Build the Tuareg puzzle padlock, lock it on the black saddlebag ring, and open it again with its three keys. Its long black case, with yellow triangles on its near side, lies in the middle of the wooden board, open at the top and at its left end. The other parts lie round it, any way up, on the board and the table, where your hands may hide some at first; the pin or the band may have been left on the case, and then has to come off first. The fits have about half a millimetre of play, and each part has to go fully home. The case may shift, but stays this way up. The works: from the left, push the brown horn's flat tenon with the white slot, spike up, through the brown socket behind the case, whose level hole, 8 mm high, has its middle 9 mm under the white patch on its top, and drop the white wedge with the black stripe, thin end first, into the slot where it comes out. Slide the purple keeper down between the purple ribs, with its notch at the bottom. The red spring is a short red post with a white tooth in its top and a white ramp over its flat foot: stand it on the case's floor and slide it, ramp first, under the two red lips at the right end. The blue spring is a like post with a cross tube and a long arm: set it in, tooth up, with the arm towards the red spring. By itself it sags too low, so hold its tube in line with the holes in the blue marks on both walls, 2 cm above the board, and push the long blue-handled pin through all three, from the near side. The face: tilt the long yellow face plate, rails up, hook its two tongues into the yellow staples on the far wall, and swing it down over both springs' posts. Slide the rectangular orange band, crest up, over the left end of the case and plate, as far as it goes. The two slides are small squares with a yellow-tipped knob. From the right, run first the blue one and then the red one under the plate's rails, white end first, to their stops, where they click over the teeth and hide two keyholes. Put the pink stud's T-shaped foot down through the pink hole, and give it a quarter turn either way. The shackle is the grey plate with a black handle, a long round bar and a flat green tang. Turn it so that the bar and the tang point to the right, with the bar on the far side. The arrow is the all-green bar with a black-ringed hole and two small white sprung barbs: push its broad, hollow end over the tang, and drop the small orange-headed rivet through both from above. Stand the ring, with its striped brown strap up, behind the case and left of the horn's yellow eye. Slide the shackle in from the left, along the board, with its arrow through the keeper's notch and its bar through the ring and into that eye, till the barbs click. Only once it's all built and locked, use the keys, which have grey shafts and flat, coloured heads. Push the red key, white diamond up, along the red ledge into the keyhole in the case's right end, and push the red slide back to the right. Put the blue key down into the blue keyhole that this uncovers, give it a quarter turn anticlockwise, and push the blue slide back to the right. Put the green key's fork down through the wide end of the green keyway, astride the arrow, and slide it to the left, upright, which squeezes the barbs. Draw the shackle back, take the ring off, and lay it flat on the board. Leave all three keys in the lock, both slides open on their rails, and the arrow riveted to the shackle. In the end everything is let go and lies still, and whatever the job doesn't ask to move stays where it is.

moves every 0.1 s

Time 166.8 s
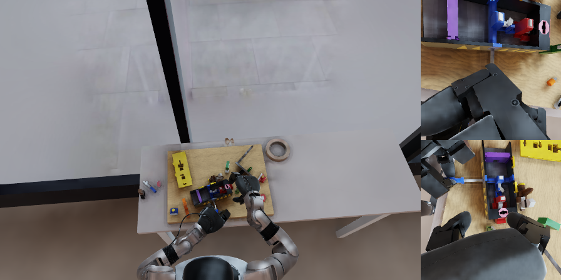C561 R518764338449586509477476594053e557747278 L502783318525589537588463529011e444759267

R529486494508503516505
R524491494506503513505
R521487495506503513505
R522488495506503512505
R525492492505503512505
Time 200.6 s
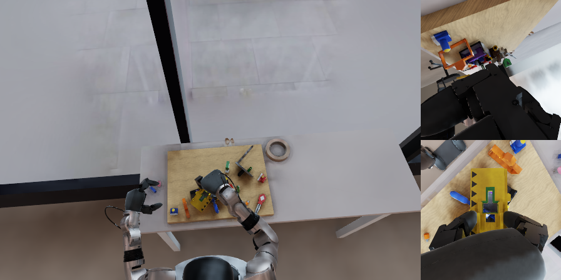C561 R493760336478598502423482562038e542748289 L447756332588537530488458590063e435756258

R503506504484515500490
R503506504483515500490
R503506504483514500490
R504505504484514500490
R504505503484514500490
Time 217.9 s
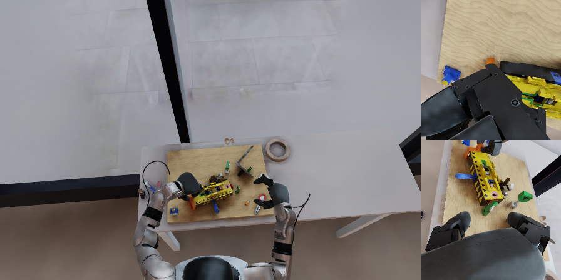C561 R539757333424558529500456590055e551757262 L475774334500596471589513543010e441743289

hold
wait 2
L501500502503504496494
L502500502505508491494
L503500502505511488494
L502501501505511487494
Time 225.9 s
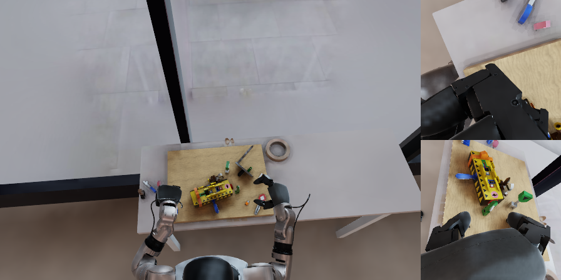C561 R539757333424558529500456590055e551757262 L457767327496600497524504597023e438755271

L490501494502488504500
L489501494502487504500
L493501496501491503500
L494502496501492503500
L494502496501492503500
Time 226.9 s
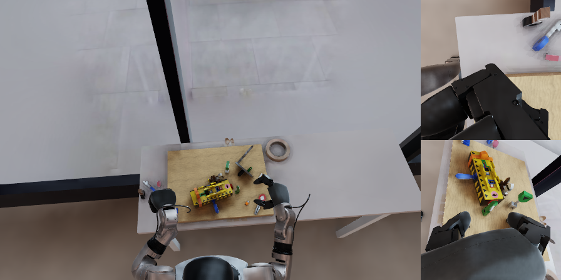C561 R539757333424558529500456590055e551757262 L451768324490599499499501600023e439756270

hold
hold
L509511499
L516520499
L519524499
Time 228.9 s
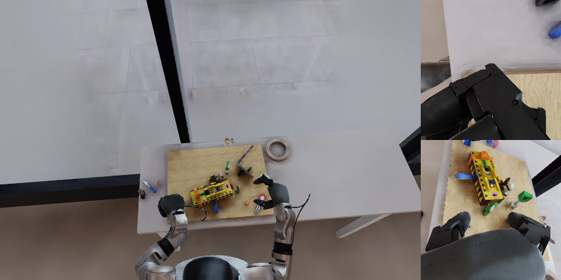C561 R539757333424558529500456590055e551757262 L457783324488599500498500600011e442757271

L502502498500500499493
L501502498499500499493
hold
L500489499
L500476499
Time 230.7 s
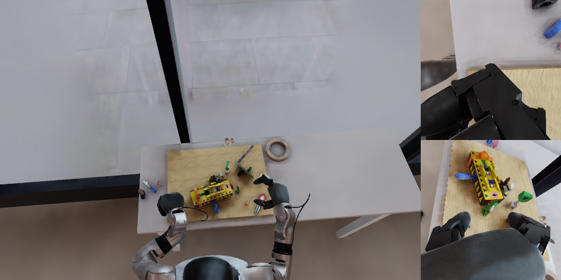C561 R539757333424558529500456590055e551757262 L458777324488599499499500600011e440754274

L524485510500515500493
L522489507499514500493
L525492505498515500493
L529489508498518500493
L524490506498515500493e503490516
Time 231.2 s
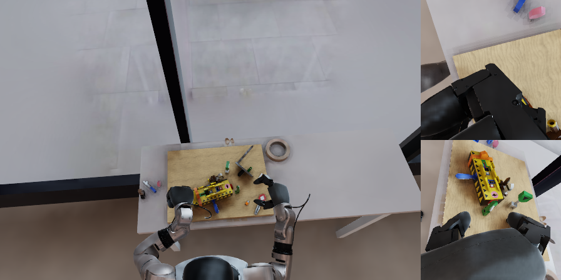C561 R539757333424558529500456590055e551757262 L468769329488599504520498598011e441751280

L525491506497516500493e503489516
L529490507497518500493
L523493505497514500493
L524494506497515500493
L528493509498518500493
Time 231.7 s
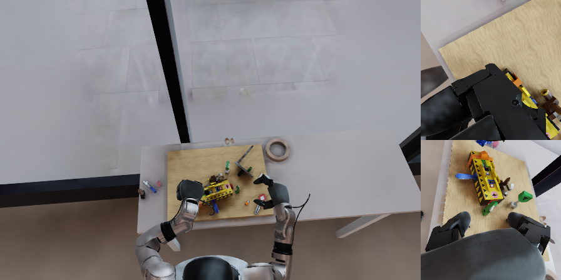C561 R539757333424558529500456590055e551757262 L478764333489599506542499591011e443747287

L535492512498522500493
L535496512498522500493
L535500512497522500493
L535502513497522500493
L535505513497523500493
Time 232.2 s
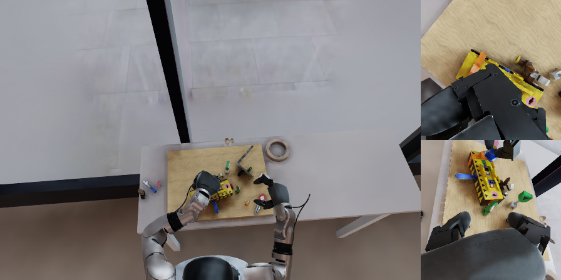C561 R539757333424558529500456590055e551757262 L493762339491599509570500572011e449743293

L535508513498523500493
L535511513498523500493
L534512512497521500493
L522509507497514500493
L518509506497512499493
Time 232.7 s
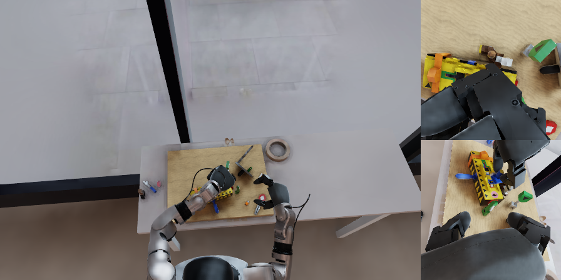C561 R539757333424558529500456590055e551757262 L506765344493599511587501549011e458738298

L519507506498512499493
L519506506498512499493
L516505504498510499493
L510504502497506499493
L506505501498503499493
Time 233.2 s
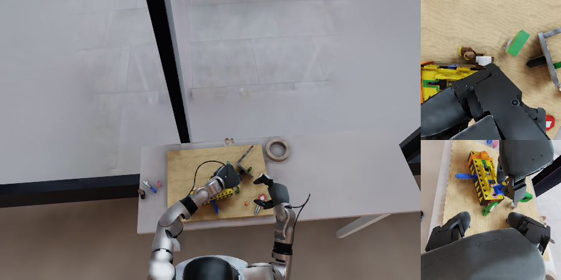C561 R539757333424558529500456590055e551757262 L512768347494599512593502536011e463735300

L505506500498503499493
L506507500499503499493
L506507501499503499493
L506506501499502499493
L505506501499502499493
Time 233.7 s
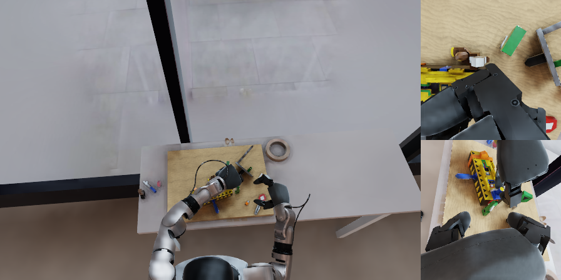C561 R539757333424558529500456590055e551757262 L514771347495599511594501533011e466735299

L504504500
L503501500
L503498500
L503498500
L503498499
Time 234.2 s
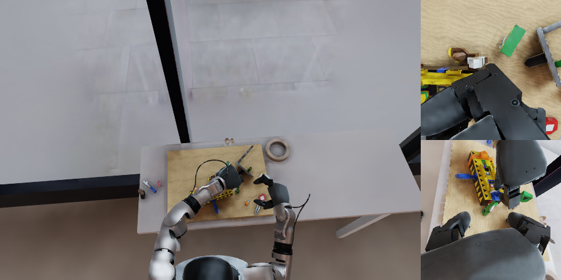C561 R539757333424558529500456590055e551757262 L514772348495599511595501532011e467735299

L503498499
L502499499
hold
hold
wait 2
L500502500
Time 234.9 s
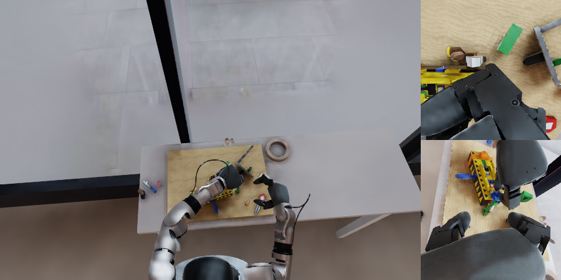C561 R539757333424558529500456590055e551757262 L514772347496599511595501532011e467735300

L499503501500501500493
L499503501
L499502501
hold
hold
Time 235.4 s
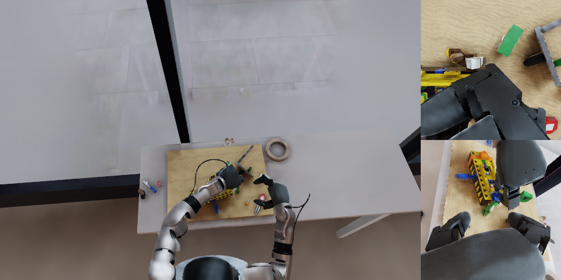C561 R539757333424558529500456590055e551757262 L514772348496599510595501531011e467734300

L500501500
L500503500
L499502500
hold
hold
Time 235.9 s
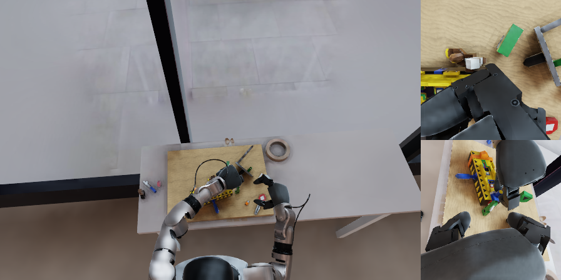C561 R539757333424558529500456590055e551757262 L514773348496599511595501531011e467734299

hold
hold
hold
hold
hold
hold
hold
L500501500
L500502500
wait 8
L499501499
L497500498
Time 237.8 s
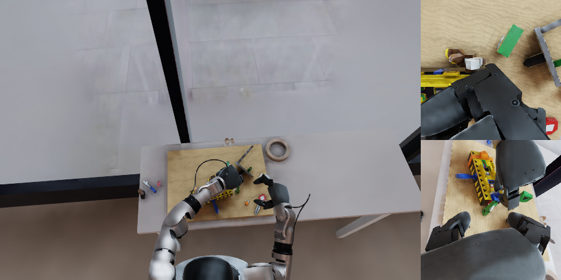C561 R539757333424558529500456590055e551757262 L514773348496599511595500531010e467735299

L496500498
L496500498
L498500499
hold
hold
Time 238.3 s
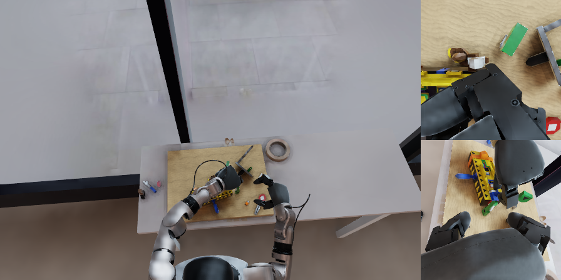C561 R539757333424558529500456590055e551757262 L513773347496599511595500530010e466735299

hold
L497499500
L496499499499499501493
L497499499
hold
hold
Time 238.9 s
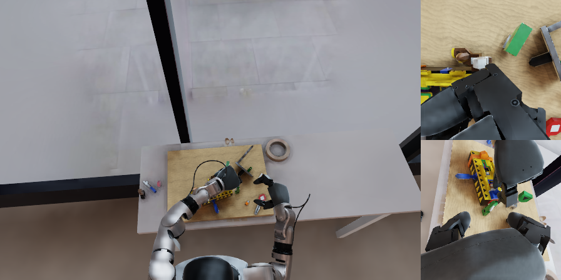C561 R539757333424558529500456590055e551757262 L512773347494599510595502531010e465735299

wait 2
L497498500
L494498499
L496498498
L496498498
L495498498
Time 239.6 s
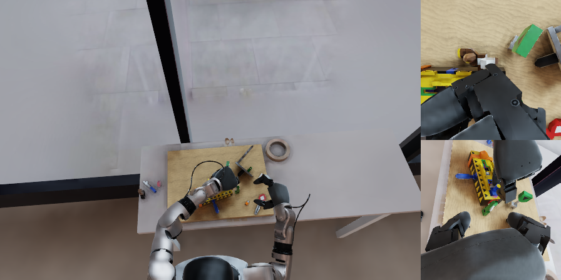C561 R539757333424558529500456590055e551757262 L510773346494599510595502531010e462736299

L497498499
L500498499
L501498500
L501498500
L501498501
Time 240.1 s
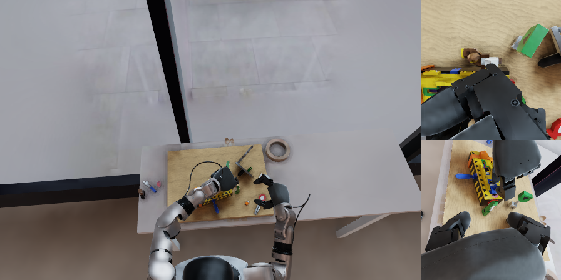C561 R539757333424558529500456590055e551757262 L509773346494599510595503531010e461736299

L501498501
L501498500
L501498500
L501498500
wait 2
L498499500
L495499499500500499493
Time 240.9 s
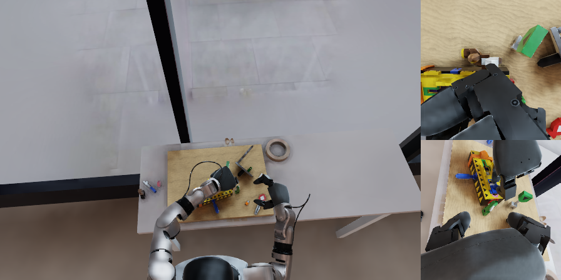C561 R539757333424558529500456590055e551757262 L509772346495599510595502531010e460736299

L493500498
L492500497
L495500498
L498500498
hold
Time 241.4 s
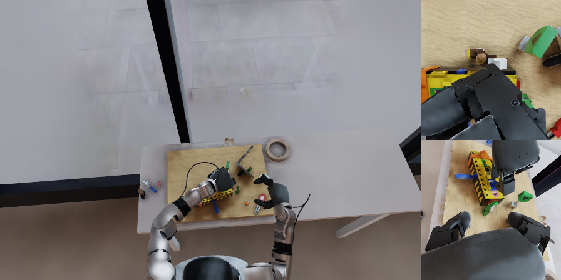C561 R539757333424558529500456590055e551757262 L506772345495599510595501531010e457737298

hold
hold
hold
L497501499
L494501499
L495500499
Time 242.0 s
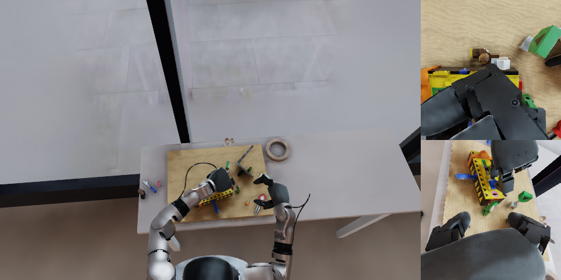C561 R539757333424558529500456590055e551757262 L505772345496599510595501531010e456737298

L495500498
L494500497
L495500497
L499500498
hold
